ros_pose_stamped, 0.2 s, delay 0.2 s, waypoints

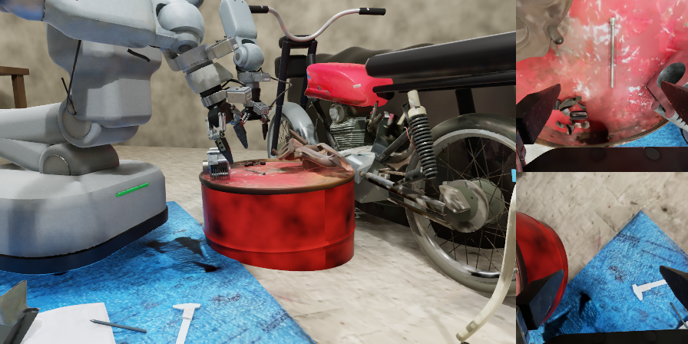R 451 -177 148, 34 20 -92, 0 -98 -21, 101. L 327 326 124, 4 5 -100, -58 -81 -6, 100. Camera 723 -948 267, -28 94 -19, 96 29 0
right_pose: {position: {x: 0.4509, y: -0.1771, z: 0.1483}, orientation: {x: -0.979, y: 0.016, z: -0.174, w: 0.103}}
right_gripper: {position: 0.1010}
left_pose: {position: {x: 0.3273, y: 0.3259, z: 0.1242}, orientation: {x: -0.952, y: 0.305, z: -0.010, w: 0.030}}
left_gripper: {position: 0.1005}

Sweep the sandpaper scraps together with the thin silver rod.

finished: true
